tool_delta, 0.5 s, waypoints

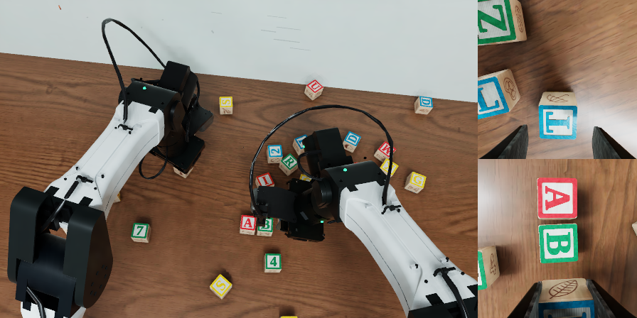R 102 710 240, -36 93 9, 7 -7 99, 29. L -97 718 373, 8 99 15, 85 1 -53, 46. Camera 777, 2 89 46, 100 -3 0

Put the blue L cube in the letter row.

R487496533506498503489 L490498525499495499501
